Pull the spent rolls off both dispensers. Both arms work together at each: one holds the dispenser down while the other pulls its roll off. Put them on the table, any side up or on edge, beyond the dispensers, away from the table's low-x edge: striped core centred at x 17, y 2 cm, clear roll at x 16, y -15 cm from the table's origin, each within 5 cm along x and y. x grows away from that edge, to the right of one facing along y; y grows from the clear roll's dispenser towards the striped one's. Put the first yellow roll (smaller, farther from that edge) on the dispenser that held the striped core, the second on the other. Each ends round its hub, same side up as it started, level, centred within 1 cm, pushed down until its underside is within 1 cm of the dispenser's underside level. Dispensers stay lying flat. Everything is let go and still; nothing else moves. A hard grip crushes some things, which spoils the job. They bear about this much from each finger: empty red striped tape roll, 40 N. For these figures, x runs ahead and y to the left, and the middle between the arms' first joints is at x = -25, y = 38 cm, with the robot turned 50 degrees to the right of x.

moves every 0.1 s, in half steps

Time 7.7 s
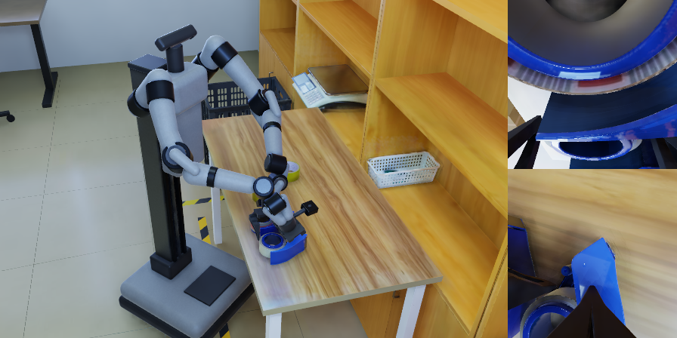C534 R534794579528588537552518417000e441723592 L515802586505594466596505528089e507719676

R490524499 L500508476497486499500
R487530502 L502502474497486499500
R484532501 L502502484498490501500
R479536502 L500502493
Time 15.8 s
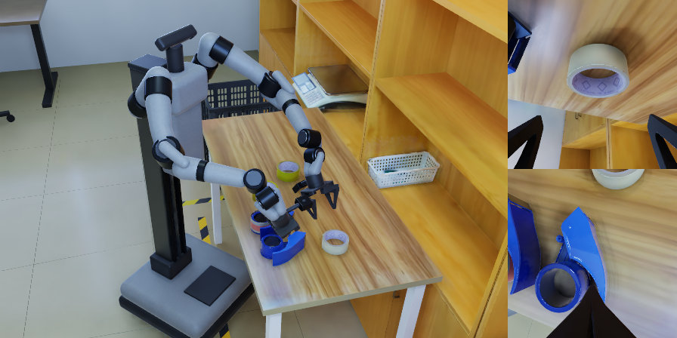C534 R528780567529588537551518416000e435715587 L560783596531586459576503564089e515706688

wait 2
L494500499e501502504
L479500495e504504509
L458502492498498501500e505504518
L429502485496498505500e507506524
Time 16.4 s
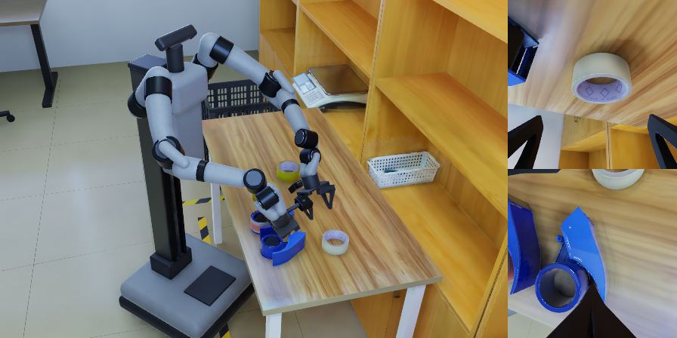C534 R528780567529588537551518416000e435715587 L555784596531587461576503565089e516707691

L411502490497498507500e508508530
L397504504502496511500e508508533
L386510524509496513500e509508538
L378512537512496514500e507508539
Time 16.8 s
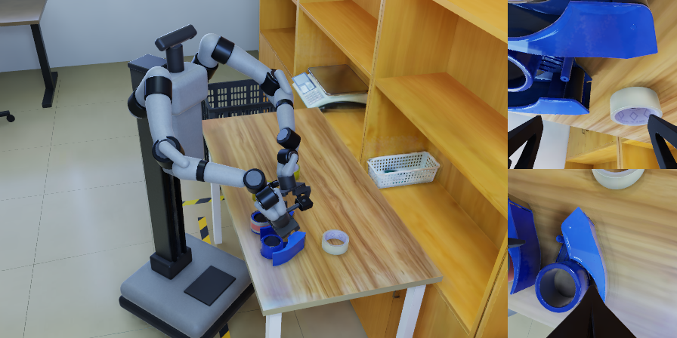C534 R528780567529588537551518416000e435715587 L532785598524590465574506567090e518708697

L374512549513496515500e506506537
L379510557516496516500e505504535
L399504558517496515500e503504529
L423500547513498513500e503504522
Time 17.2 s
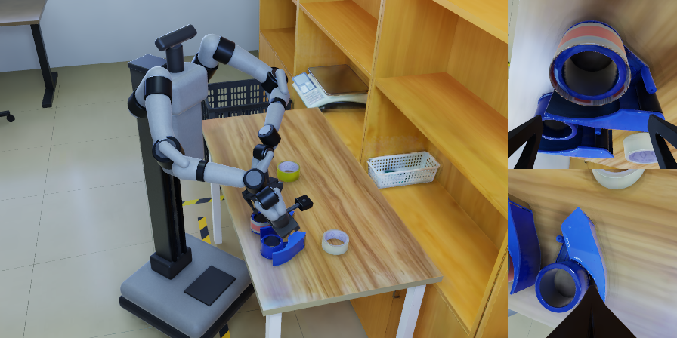C534 R528780567529588537551518416000e435715587 L509787609515596476573506568090e518709703

L455498530507498507500e502502513
L485500513e502500506
hold
L499496498
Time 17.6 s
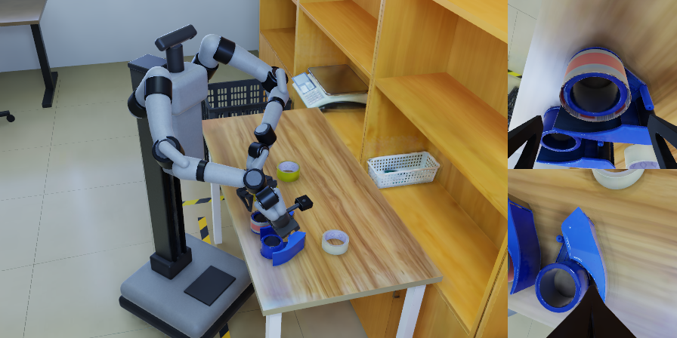C534 R528780567529588537551518416000e435715587 L505788612513597478572506569090e519710705

L499496498
L499496498
hold
hold
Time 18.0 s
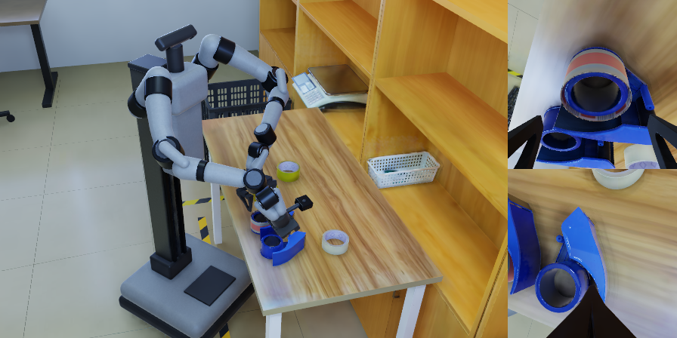C534 R528780567529588537551518416000e436715587 L505788612513597478572506569090e519710705

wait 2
R503500512501496502500e504496502
R506504542503490505500e512486504
R509506581507482510500e523474509
R511500601508476512500e532462515
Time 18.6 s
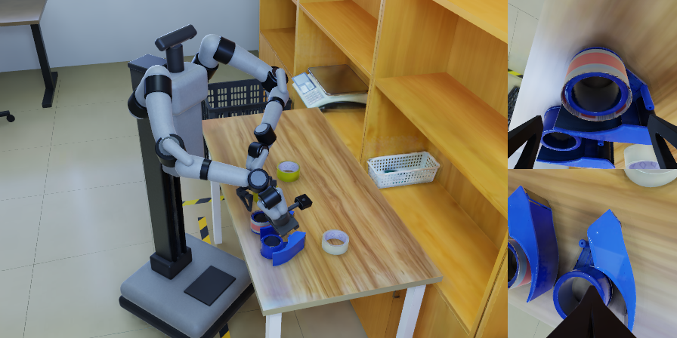C534 R527785579519588543556526421000e438713588 L505788612513597478572506569090e519710705

R506494605506474513500e537452519
R491498593504474517500e536448521
R482502573500478517500e533450524
R477498552498482516500e527454523
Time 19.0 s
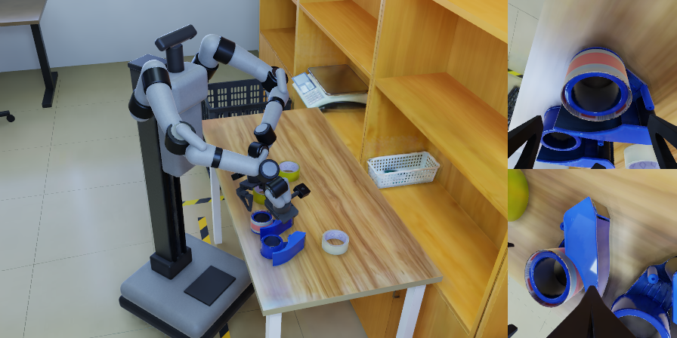C534 R522788598498588548563538432000e444705592 L505788612513597478572506569090e519710705

R481494532496488512500e520462518
R492492513496492505500e512474511
R504490502e506486506
R508492497
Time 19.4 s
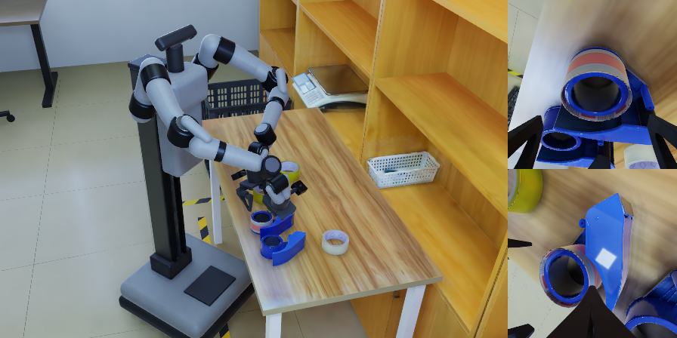C534 R519788601492588547564541435000e447700594 L505788612513597478572506569090e519710705

R506492498
R506492498
R506492498
R504494499
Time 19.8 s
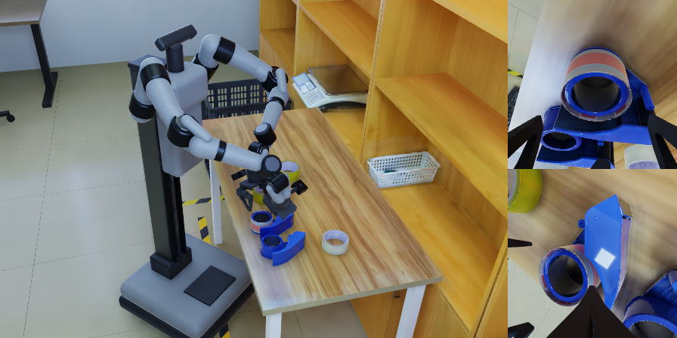C534 R520787601492588547565540435000e447700595 L505788612513597478572506569090e519710705

hold
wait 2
R508512516500500500504 L502522499
R517526532 L502544496
R522534543 L501552497
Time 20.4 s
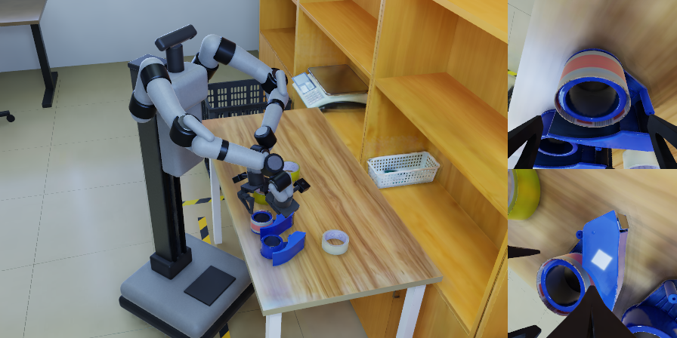C534 R523788605493588546566539436000e449701596 L506792613513597479572505570090e518712704

R519540545 L496548498
R507534524 L500534493
R502522506 L503532493
R498516494 L503526493
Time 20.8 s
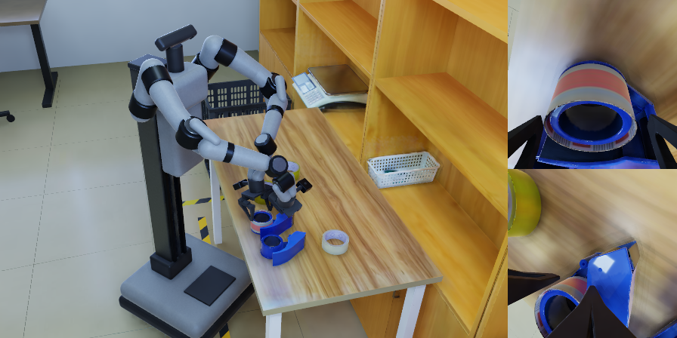C534 R525793611492588547566540437000e452705598 L506798612513597479571506570090e517715703

R496516493 L500522493
R492518496 L502514492
R491518497 L503508491
R489522498 L501506494
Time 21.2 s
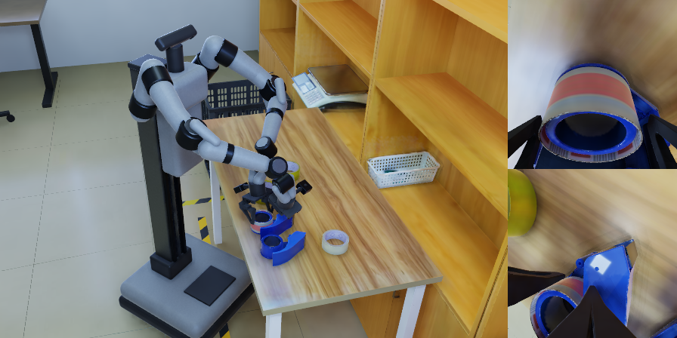C534 R525794610493588547566539436000e452705598 L507801611513597479571505570090e517717701

R487526499 L499504498
R486526500 L498502497500502500494
R481530501 L498502497500502500494
R479530502 L499502498500502500488
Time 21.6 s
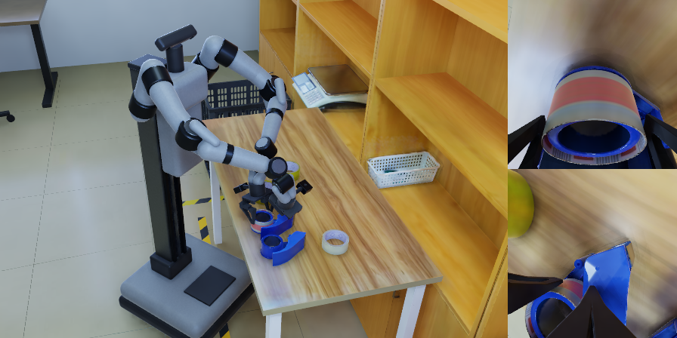C534 R526794610494588546567538436000e452706598 L507801611513597479571506570082e517717701

R479528502 L500502500500502500490
R479528502 L502496499500502500494
R479528502 L503494501
R479528502 L503486501
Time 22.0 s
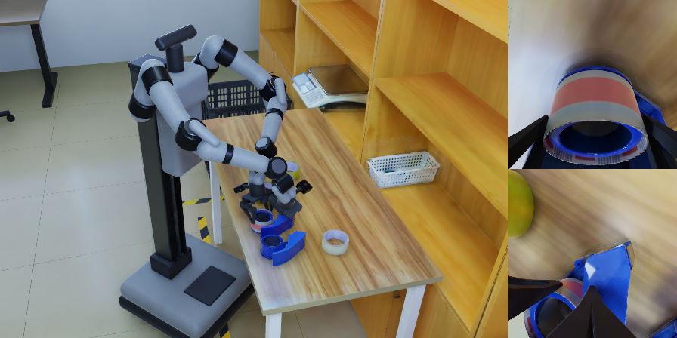C534 R526794610495589546567538436000e452706598 L507801611513597479572506569078e517717701

R479528502 L502480499
R484524501 L503468498500500500506
R486520500 L505454497
R486516497499502506500 L507436496
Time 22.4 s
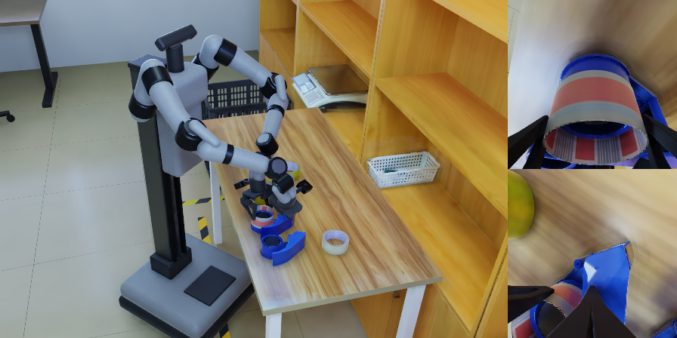C534 R526794611495588547567538436000e452705598 L507795610512597479572506569078e518713702

R488510496 L506434498
R483484471501518504500 L513430508
R479460447501534504500 L520432518
R476446429498542504500 L535436527
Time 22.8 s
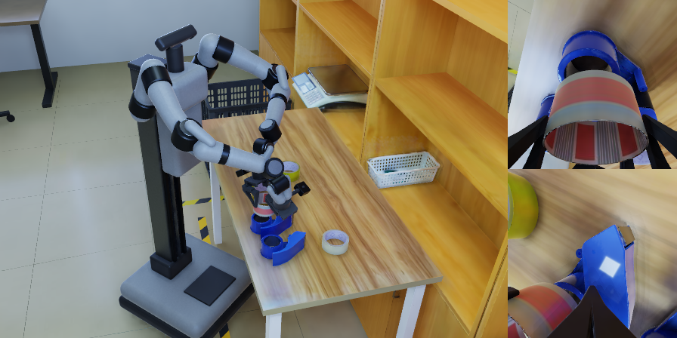C534 R522791606498587548556541428000e448704595 L510782612512597479572506569078e519706705

R486434425496542501500 L546438529
R492460460497524499500 L529462519
R494488484498508501500 L509484506
L494498502
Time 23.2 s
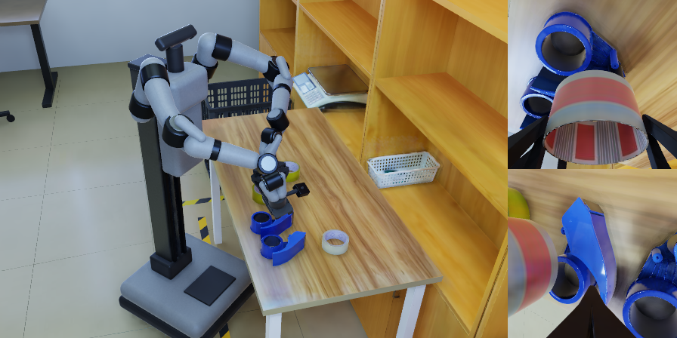C534 R521783597506589546545539419000e443699592 L517775615514597479571505570078e520701709

R498504504 L490500499
R497504502 L490500499
R497502502 L491500501
R497504502 L491500501
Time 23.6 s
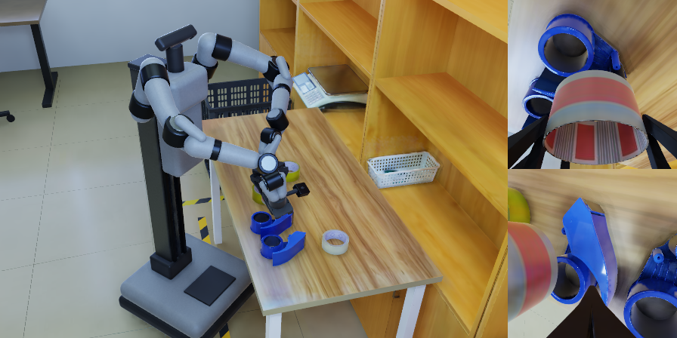C534 R521784597506589546544539419000e443699592 L516775615514597479571505570078e520701709

R498502501 L496500501
hold
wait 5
R495500489502500499500e491502494
R478500457506502494500e468508481
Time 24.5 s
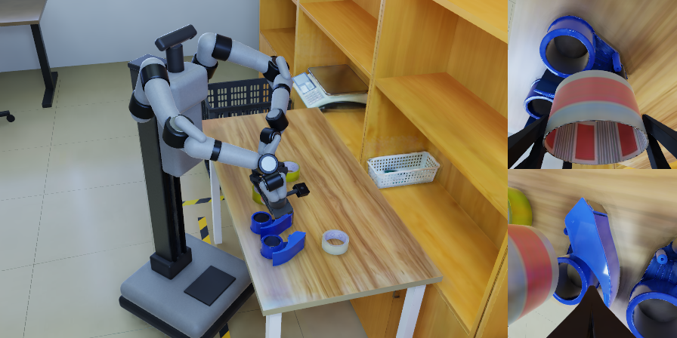C534 R521784598506588548545540420000e441700591 L515775615513597479572505570078e520701709

R453496413509504492500e439512466
R412496359506508494500e410512457
R375496333501508494500e390508456
R350492335499504498500e384502465
